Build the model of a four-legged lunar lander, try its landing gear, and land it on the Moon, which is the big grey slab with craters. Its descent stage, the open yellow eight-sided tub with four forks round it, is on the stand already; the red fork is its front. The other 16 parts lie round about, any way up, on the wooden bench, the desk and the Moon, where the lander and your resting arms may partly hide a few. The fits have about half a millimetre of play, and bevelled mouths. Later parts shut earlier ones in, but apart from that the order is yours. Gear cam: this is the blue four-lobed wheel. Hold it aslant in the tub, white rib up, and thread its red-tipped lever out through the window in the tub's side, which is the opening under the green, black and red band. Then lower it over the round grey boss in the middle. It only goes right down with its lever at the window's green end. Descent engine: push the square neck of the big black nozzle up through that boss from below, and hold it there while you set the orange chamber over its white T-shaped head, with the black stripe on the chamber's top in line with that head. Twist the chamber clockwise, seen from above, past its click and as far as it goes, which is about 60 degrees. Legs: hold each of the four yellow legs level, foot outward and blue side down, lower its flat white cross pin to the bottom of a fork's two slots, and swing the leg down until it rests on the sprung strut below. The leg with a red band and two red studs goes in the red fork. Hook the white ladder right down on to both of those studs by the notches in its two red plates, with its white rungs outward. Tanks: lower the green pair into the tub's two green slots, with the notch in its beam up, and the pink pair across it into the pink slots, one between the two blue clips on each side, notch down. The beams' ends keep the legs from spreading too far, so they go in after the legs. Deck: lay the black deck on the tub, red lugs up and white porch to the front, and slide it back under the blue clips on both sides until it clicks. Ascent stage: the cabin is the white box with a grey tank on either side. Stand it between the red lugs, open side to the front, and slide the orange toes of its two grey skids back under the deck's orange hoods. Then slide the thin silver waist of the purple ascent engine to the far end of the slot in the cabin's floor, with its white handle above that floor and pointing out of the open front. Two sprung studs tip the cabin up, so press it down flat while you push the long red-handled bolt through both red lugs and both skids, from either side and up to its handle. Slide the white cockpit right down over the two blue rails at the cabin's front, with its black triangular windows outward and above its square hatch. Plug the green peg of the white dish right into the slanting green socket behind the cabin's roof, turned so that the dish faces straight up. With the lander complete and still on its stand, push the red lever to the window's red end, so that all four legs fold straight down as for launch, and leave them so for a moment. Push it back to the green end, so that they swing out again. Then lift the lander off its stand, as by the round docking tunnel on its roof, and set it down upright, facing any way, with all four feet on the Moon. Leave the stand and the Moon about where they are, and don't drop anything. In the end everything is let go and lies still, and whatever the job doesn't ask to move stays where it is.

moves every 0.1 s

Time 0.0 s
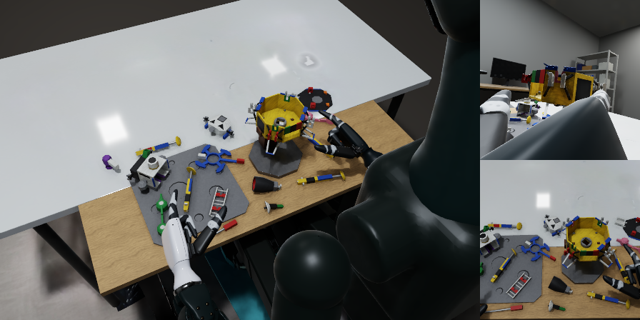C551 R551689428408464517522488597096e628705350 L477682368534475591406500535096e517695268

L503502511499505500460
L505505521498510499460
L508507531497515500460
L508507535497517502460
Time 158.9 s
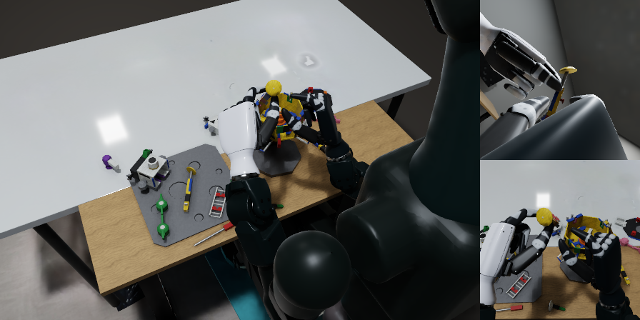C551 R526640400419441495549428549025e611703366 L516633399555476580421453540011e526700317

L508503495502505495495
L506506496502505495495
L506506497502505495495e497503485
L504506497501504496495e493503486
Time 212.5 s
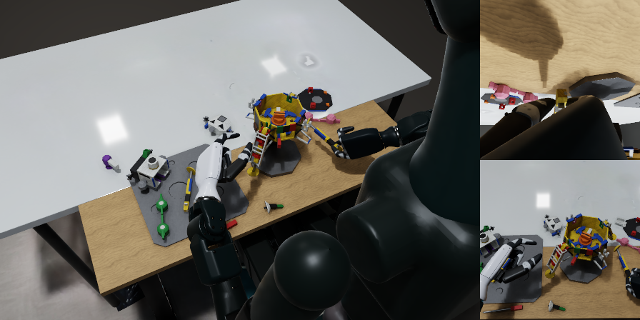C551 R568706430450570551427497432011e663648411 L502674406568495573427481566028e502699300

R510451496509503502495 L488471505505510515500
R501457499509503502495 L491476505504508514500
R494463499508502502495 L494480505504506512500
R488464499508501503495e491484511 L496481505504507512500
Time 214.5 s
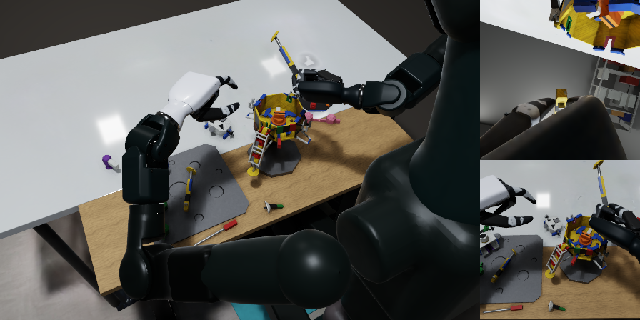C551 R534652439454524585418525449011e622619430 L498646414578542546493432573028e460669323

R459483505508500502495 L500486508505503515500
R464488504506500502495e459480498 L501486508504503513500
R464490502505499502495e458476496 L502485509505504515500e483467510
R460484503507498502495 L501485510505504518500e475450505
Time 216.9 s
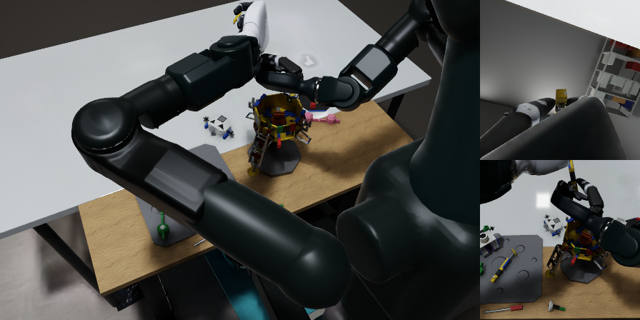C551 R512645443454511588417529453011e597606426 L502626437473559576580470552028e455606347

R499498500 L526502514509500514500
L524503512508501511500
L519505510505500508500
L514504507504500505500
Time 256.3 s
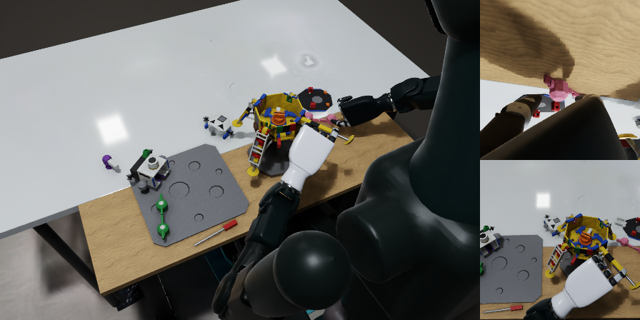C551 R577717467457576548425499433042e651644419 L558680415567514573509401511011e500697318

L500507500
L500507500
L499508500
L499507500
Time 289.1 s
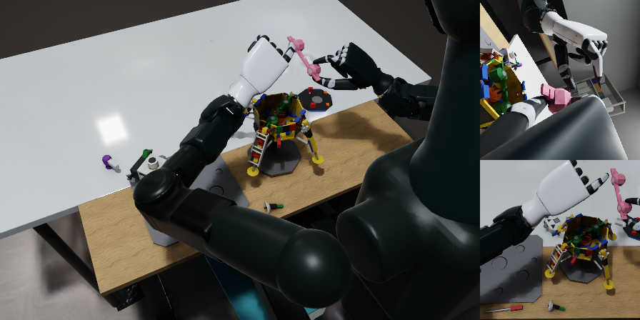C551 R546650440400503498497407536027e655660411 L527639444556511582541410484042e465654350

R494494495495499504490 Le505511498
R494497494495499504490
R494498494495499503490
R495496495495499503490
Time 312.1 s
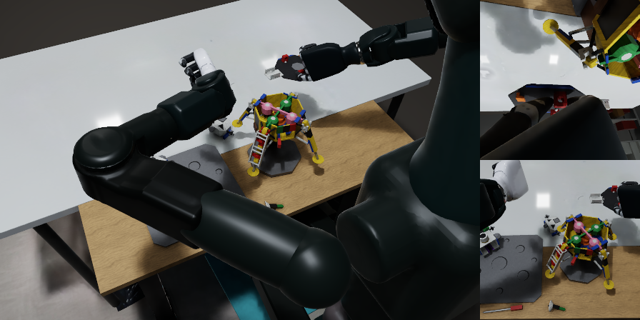C551 R541669460455575549420491440015e635614428 L469656429452576543540475588041e450618342

R481475470502490501490 L464519490499496506500
R483483467502490500490 L465521488498496506500
R484489466501490500490 L465522486497496507500
R484492467501490499490e488484500 L467521486497497507500e494515484
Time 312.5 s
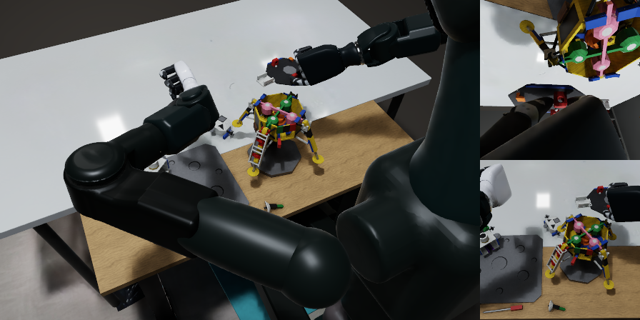C551 R536664448449574543429491431015e633610427 L456662425443572540537479591041e448621337

R484495466502490499490e485484500 L469522485497497507500e494516485
R481493464502490500490 L470525483497496506500
R480492465502490500490 L472525483496496507500
R484497464502490499490 L475529482495496508500
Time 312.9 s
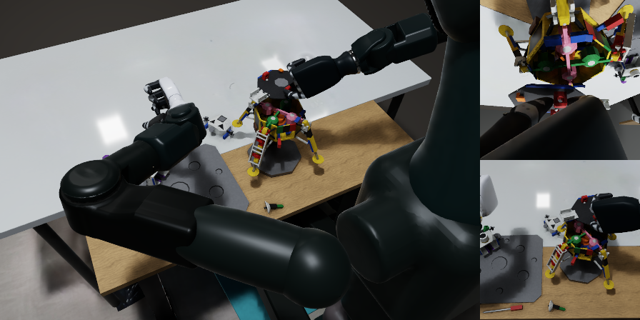C551 R530663436445575538438494422015e628606428 L445669421434566535534485593041e446626332

R486499463502490499490 L478531481495496509500
R488501464501491498490 L481532481495496508500
R490502466501491498490e482489499 L495536484495496508500
R491502467501491499490e482489499 L507539488496496509500
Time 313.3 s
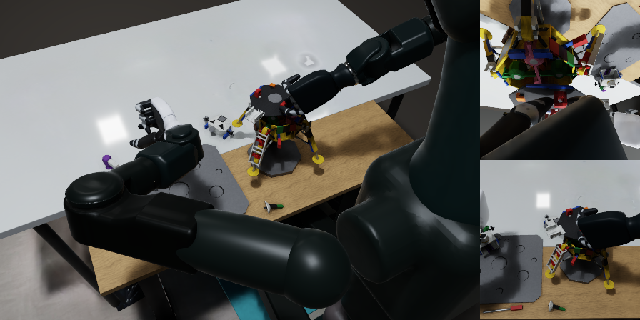C551 R527665424444576533446496416015e623604428 L438677415424559528529492595041e446631331

R491499471501492500490 L516539492496498507500e512538510
R493502476501494500490 L526536495498498504500e515540511
R496508480501495499490 L529531496500497503500
R497510483500496499490 L530526499500499502500
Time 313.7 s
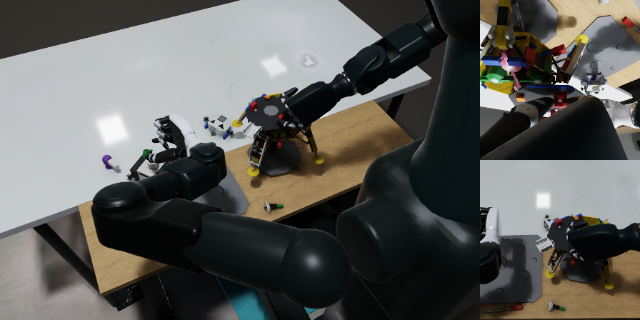C551 R525667414442576528454498411015e619604428 L447689413418552524525496597041e452645336

R498510491 L524523500500500501500
R498510497 L516521499500499501500e514530500
R499509500 L510519497500498501500e512530496
R499507500 L508519495500498500500
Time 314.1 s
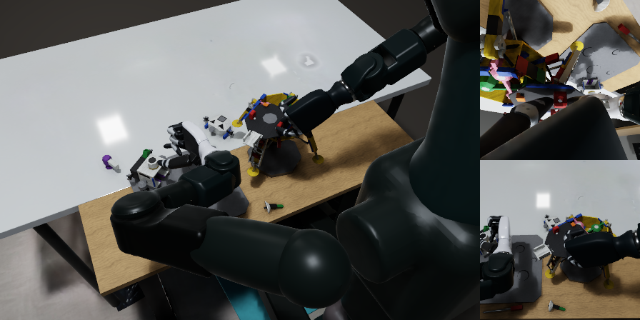C551 R524670412442577527455497411015e617606429 L452695413416550523524495597041e457654338

R499504501 L506514497
R499501501 L500509499
L496506500e503511493
R499499502 L495507500e502512491
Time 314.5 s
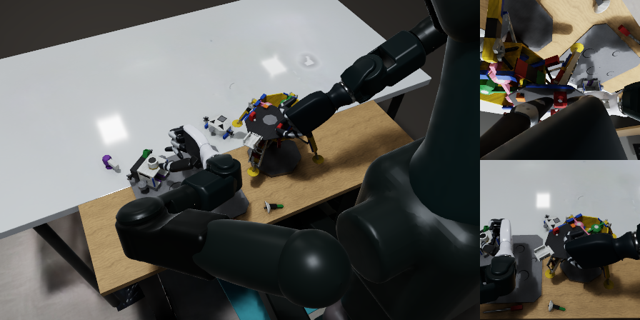C551 R525671412442577527455497411015e617607429 L452698413416549523523495597041e458657337

R499499501 L496510499
L496510499
L497506500
L498503500
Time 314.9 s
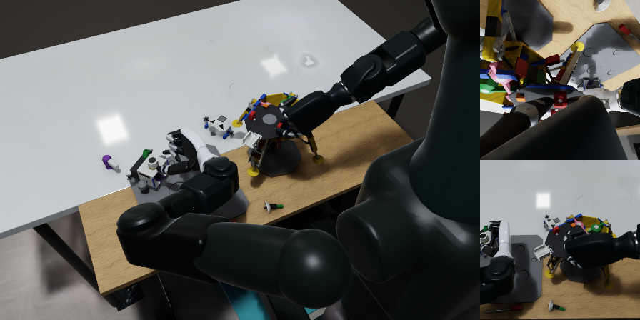C551 R524671412442577527455497411015e617607429 L450700413416550522523496597041e458659335

Le501505496
Le501505496
L501502499
L502503500
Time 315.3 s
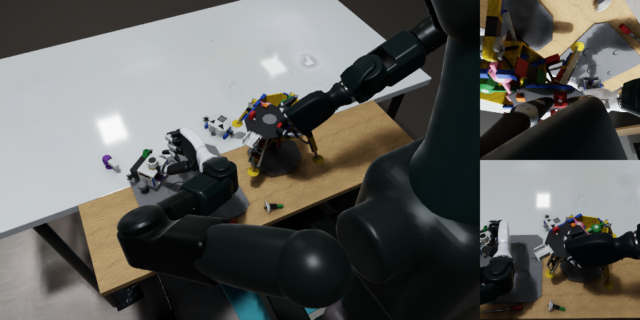C551 R524671412442577527455497411015e617607429 L450700413416550522523495597041e459660335

L501501501
hold
hold
hold
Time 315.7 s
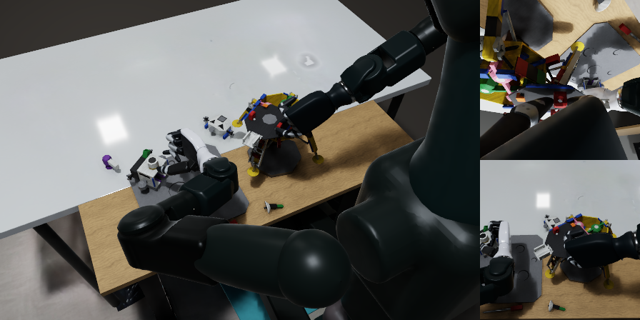C551 R524671412442577527455497411015e617607429 L450701413416550523523495597041e459660335

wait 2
R500502502500499501490
R501504504499499502490
R503507505498499502490
R503507505497499502490
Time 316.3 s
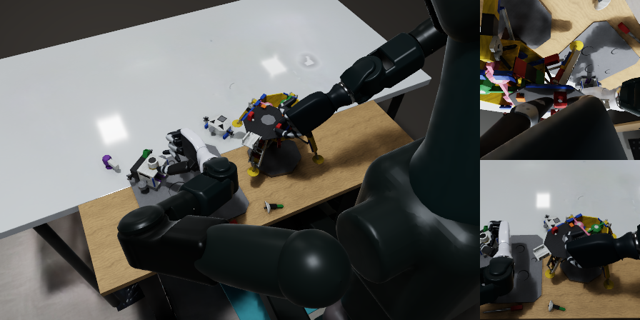C551 R524672413439575525458495410015e618608429 L450701413416550523523495597041e459660335

R503505505
R502503504
R501501501
hold
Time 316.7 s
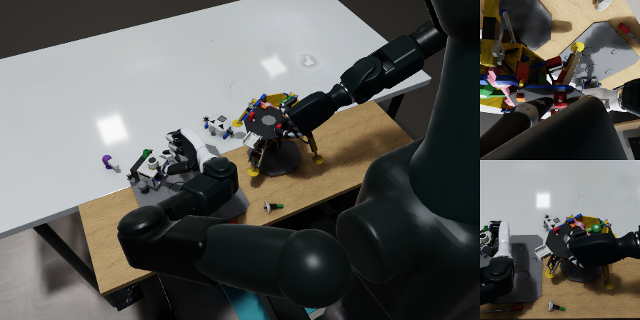C551 R524673414438575524457494410015e619610429 L450701413416550523524495597041e459660335

hold
R502503501500500499490
R503505503
R503505503499500499490
R503503503
R503501504
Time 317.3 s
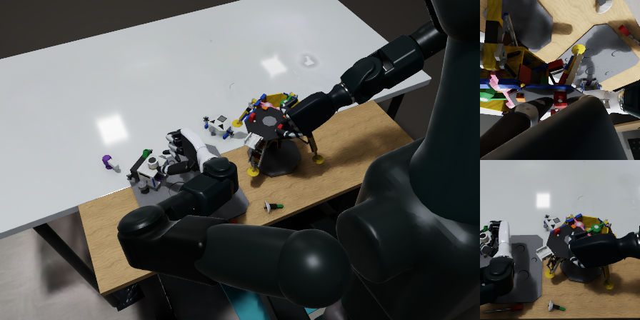C551 R525674414439576523458493410015e619610429 L450701413416550523524495597041e459660335

R503501505
R504501506
R504500506
R504500507498501501490
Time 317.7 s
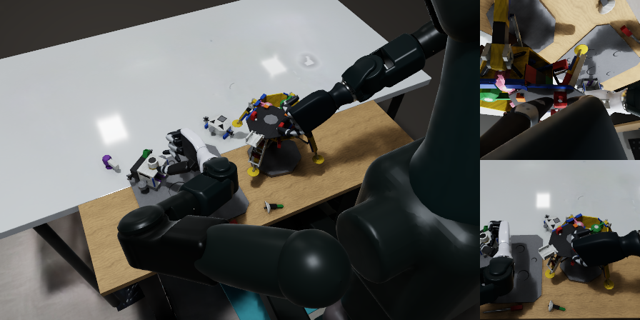C551 R526674416439576522458493410015e620610429 L450701413416550523524495597041e459660335

R504500507
R505502507
R505502507
R505501506
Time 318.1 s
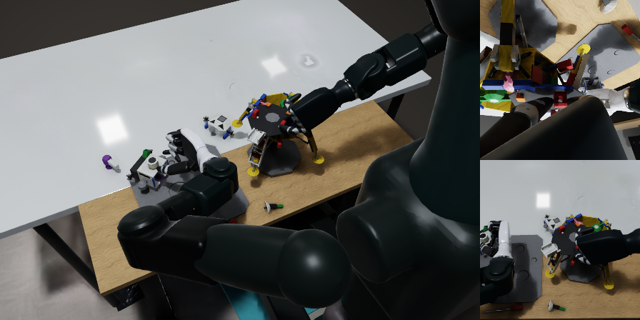C551 R527674418438575522458491410015e622611429 L450701413416550523524495597041e459660335

R505501507501500499490
R505500508
R504500507
R504500508501501499490
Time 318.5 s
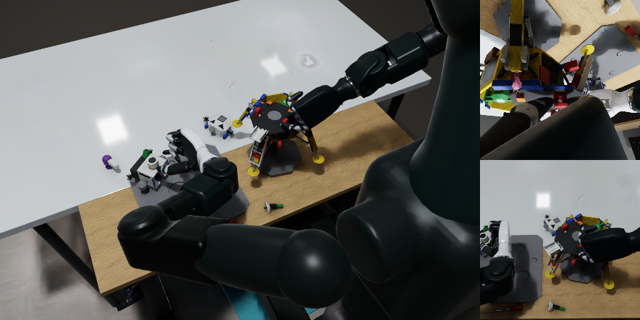C551 R528674420438576522458492410015e624611429 L450701413416550523524495597041e459660335

R505500508
R504500506
R504500508501501499490
R505500508
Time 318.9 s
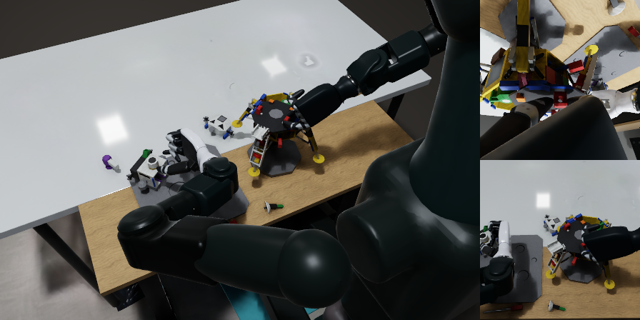C551 R530674421438576522458492410015e625610429 L450701413416550523524495597041e459660335

R504499507
R503499506
R502500504
R501500503
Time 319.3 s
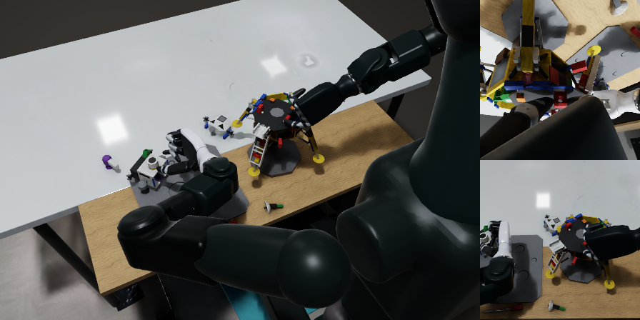C551 R530674422439576522458492410015e625610429 L450701413416550523524495597041e459660335

R501500503
R501499502
hold
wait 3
R501501502
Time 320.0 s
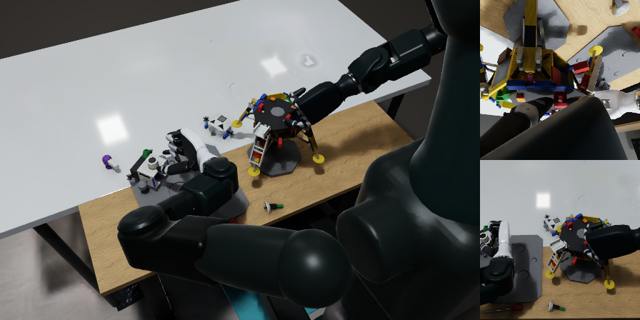C551 R531674423439576523457493410015e626610429 L450701413416550523524495597041e459660335

R502502503
R503502505501500500490
R503502505
R503501505501499500490
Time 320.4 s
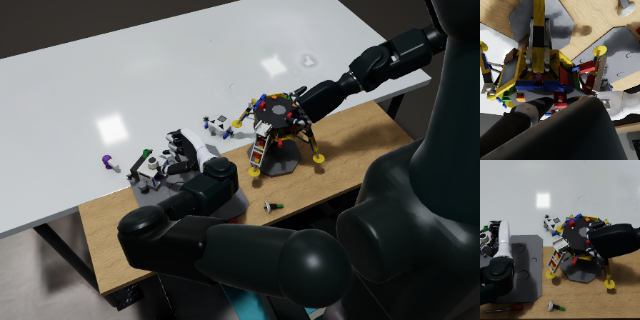C551 R532674425439576524457494410015e626610429 L450701413416550523524495597041e459660335

R502500503502499499490
R502500503
R501499502502500499490
R502500503
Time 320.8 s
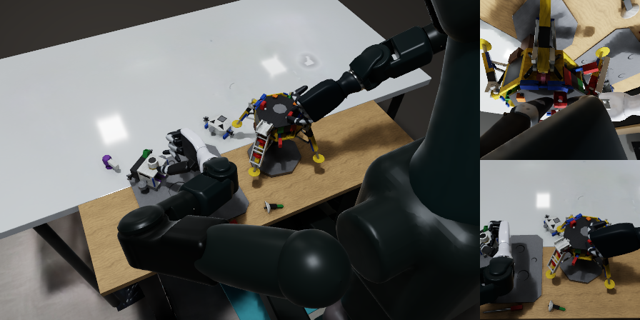C551 R532674425440576525458496409015e627609429 L450701413416550523524495597041e459660335

R502500504
R503501505
R503500506
R503501506
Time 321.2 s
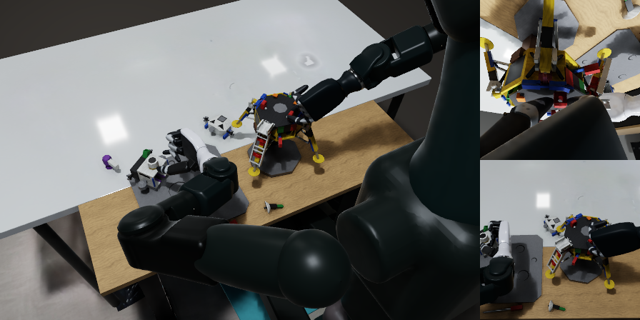C551 R533674426440576524459496409015e627609428 L450701413416550523524495597041e459660335

R504501507
R503501506
R503501505
R501501502
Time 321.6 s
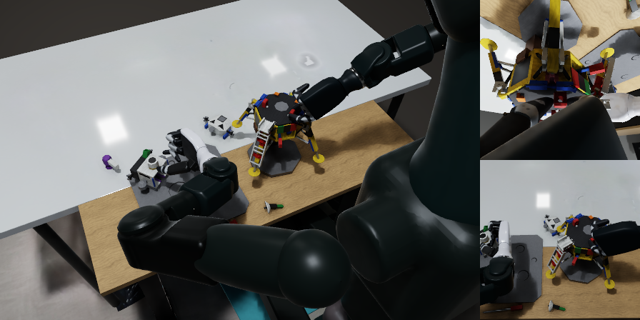C551 R534674427440576525458497409015e628609428 L450701413416550523524495597041e459660335

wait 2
R500501501
R499501500
R500501500499501500490
R501502500
R500500501498501501490
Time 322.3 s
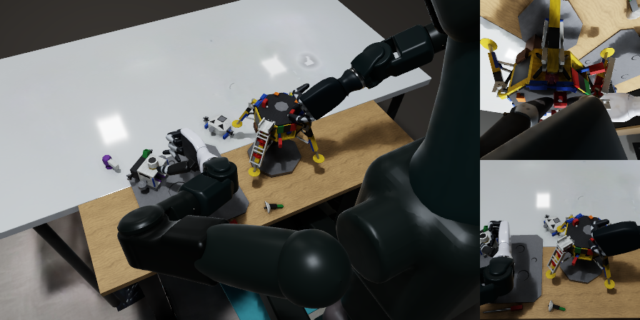C551 R534674428440576525458497409015e628609428 L450701413416550523524495597041e459660335

R500498502
R501500503499500501490
R501501503499499500490
R501501502500499500490
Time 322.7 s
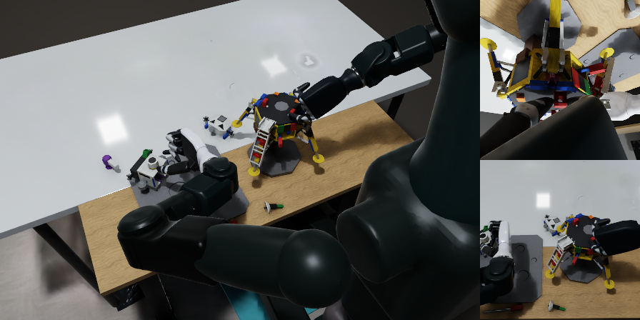C551 R534674428439576524459495409015e628609428 L450701413416550523524495597041e459660335

R500500501502499499490
hold
R500500501501501499490
R500500502500501500490
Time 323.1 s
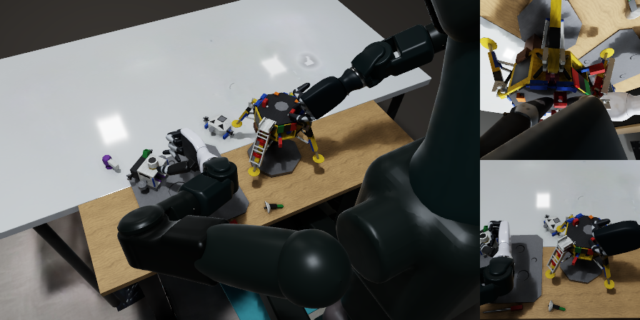C551 R534674428439576524459496409015e628609428 L450701413416550523524495597041e459660335

R500500503499501501490
R500500503
R501500503
R501500503
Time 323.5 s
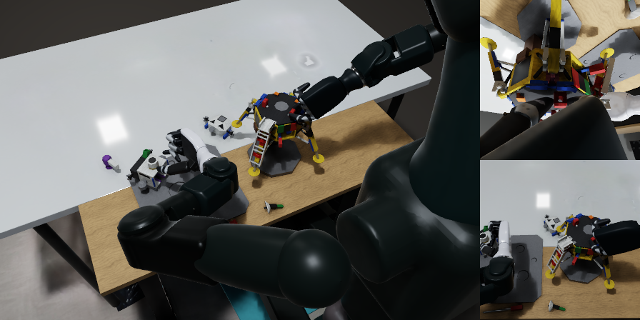C551 R534674428439576524459496409015e628609428 L450701413416550523524495597041e459660335

R501500503
R500500500500500500490
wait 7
R499499498500500500526
R498499496500500500526
R498499496500500500516
R499500494499498500506
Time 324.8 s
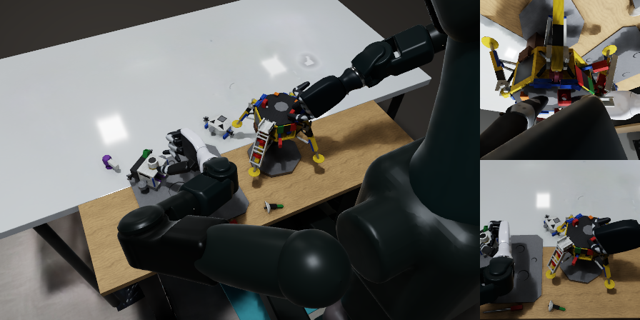C551 R534674429439575525458496410028e629609428 L450701413416550523524495597041e459660335

R502499493
R505498492
R509496491
R511494490
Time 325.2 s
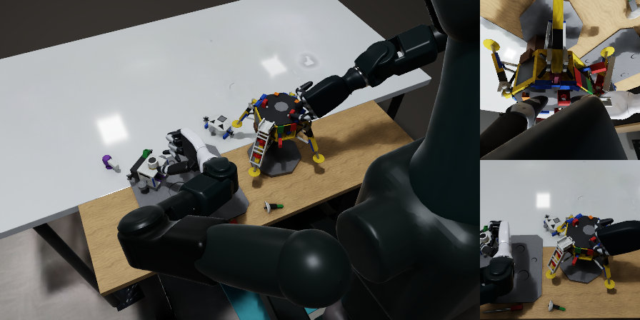C551 R536673428439575525458495409029e630609428 L450701413416550523524495597041e459660335

R508495491
R507496492
R506496491
R507496491
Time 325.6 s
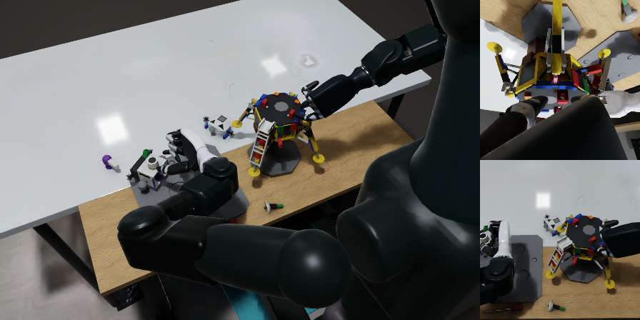C551 R538671426439575524458495409029e633607427 L450701413416550523524495597041e459660335

R507496491
R507497492
R506497492
R504498493
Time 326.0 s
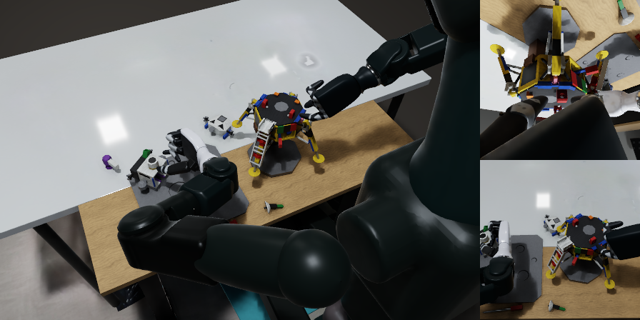C551 R540670425439575525458495409029e636606426 L450701413416550523524495597041e459660335

R501499494
R500500494
R500501494
R500501494
R500501494
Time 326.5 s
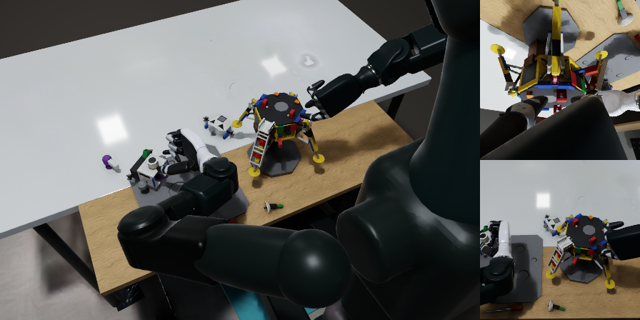C551 R541670425439575524458495409029e636606426 L450701413416550523524495597041e459660335

R500501495
R500500497
R500500498
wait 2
L496502500
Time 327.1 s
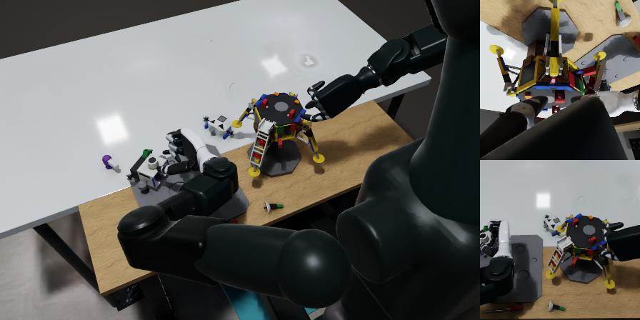C551 R541670424439575524459495409029e636606426 L450701413416550523524495597041e459660334

L492504500
L490506500
L491506500
L493504500
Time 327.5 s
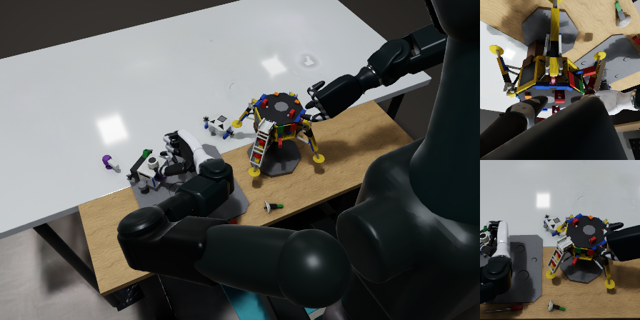C551 R541670424439575524459495409029e636606426 L448703414416550523524496597041e459661334

L494503500e502506496
L494503501e502506496
L493506499
L493506500
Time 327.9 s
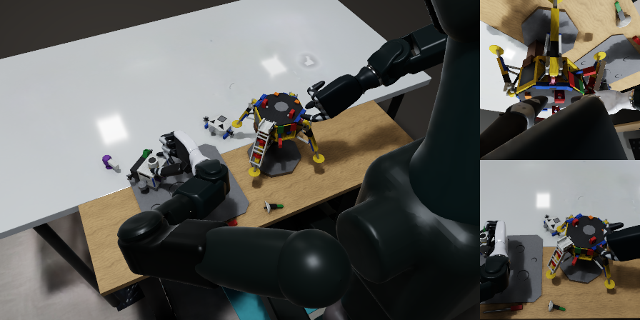C551 R541670424439575524459495409029e636606426 L445704414416550523524496597041e459662333

L493503501
L495501500
hold
hold
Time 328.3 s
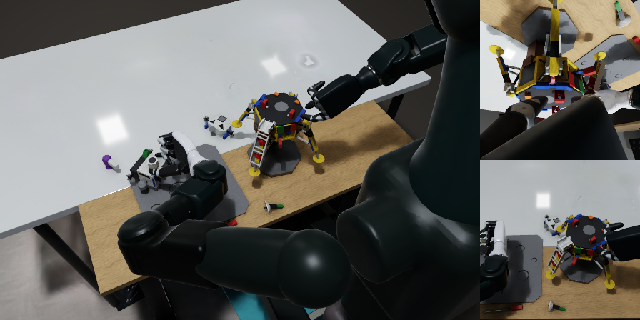C551 R541670424439575524459495409029e636606426 L444705414416550523524496597041e459662333

hold
L500500500500500500460
L500500500500500500460
L500500500500500500478
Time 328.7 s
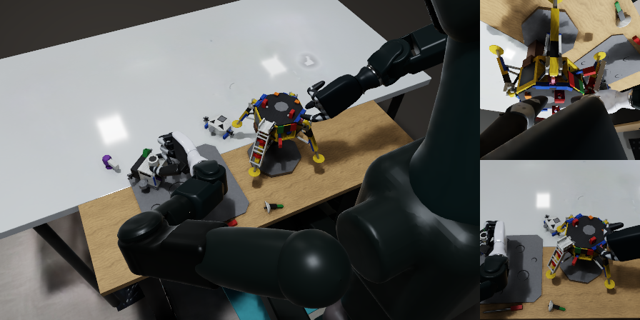C551 R541670424439575524459495409029e636606426 L444705414416550523524496597028e459662332

L500500500500500500478
L500500500500500501478
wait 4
R506499497 L501487502
R513498494 L502474503501501499490
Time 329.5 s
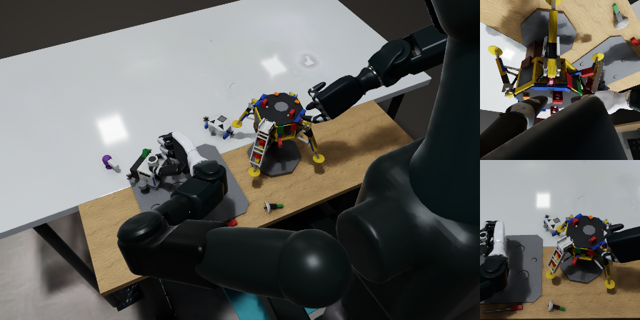C551 R541670423439576523459495409029e636606426 L444704414416549522524496597028e459662332

R519496493 L504463504503506499490
R521495494 L504456505504511500490
R517495497 L502466502503510500490
R517495497 L506468501503511500490
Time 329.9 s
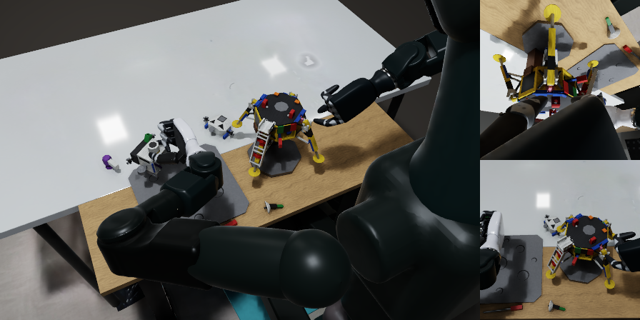C551 R548669419439576523460495408029e643604424 L447691415421550535536492593028e452653328

R519495496 L512467501503515499490
R515496497 L510473501502512499490
R508497501 L509473501502511500490e490485485
R503498502 L516471503503515500490e490484485
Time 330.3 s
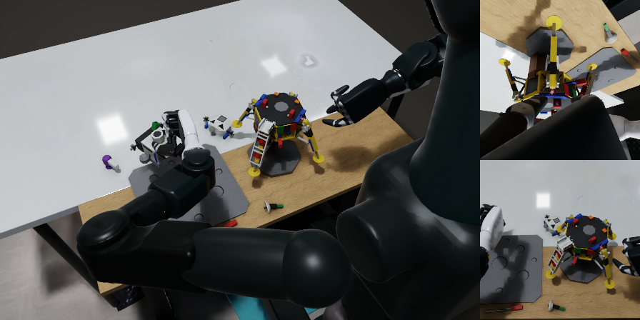C551 R553668418439576523460495409029e648604422 L452681416430550550553489584028e448646323

L515478502503512500490
L513479501502511501490
L521476504502515501490
L517480503502512500490
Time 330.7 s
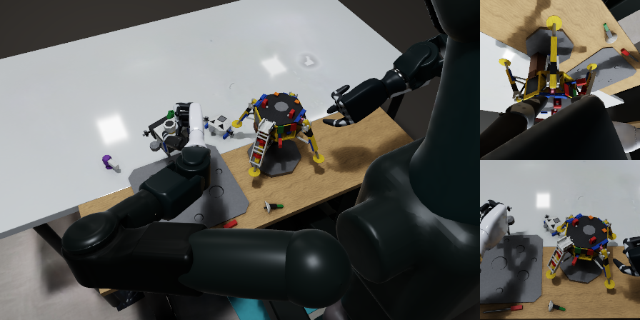C551 R553668418439576523459495409029e648603421 L460673417441548564567486573028e445641319

L516480503501511501490
L523478505501515501490
L518480504502512500490
L518481504501512500490
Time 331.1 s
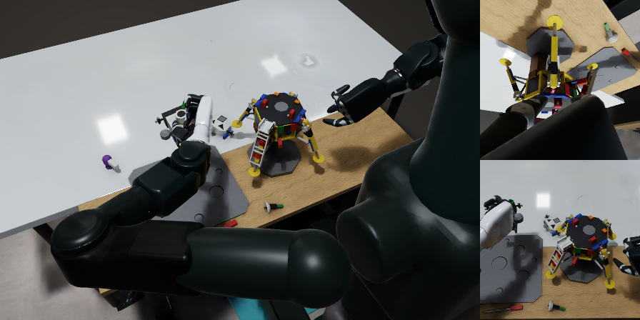C551 R553668418439576523459495409029e648603421 L468667418453547574579486560028e443636318

L525480505501515501490
L518482505501511501490
L520481505501512501490
L525480506500515501490
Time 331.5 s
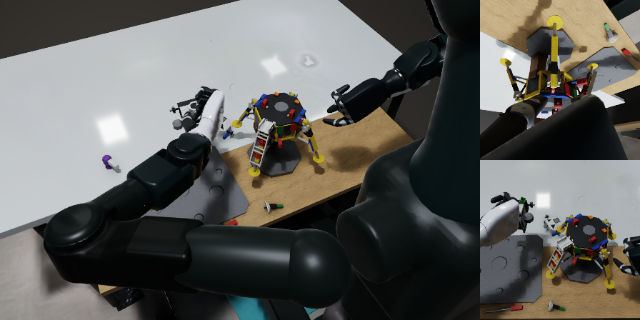C551 R553668418439575523459495409029e648603421 L477661419467547582589486544028e443632318

L518483505501511501490
L518482507501510501490
L526482507500514501490e500482510
L523483507501512501490e500482510
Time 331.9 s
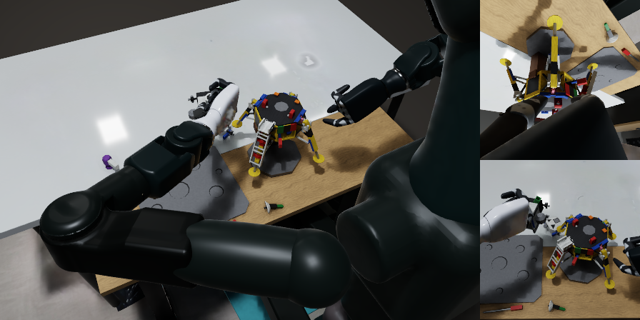C551 R553668418439575523459495409029e648603421 L486656421481547586595487528028e442627320

L524481508501512501490
L528481509500515502490
L523483507501512502490
L525483508501512501490
